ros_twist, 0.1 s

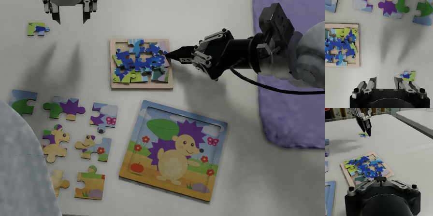R 627 48 13, 39 73 -57, 88 -47 0, 0. L 678 221 44, 23 -1 -97, -4 100 -2, 39. Camera 6 195 851, 52 -13 -85, -7 -99 11

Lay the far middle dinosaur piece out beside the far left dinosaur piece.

right_twist: {linear: {x: 0.000, y: 0.000, z: 0.000}, angular: {x: 0.00, y: 0.00, z: 0.00}}
right_gripper: {position: 0.000}
left_twist: {linear: {x: -0.024, y: -0.156, z: -0.004}, angular: {x: -0.01, y: 0.02, z: 0.07}}
left_gripper: {position: 0.038}
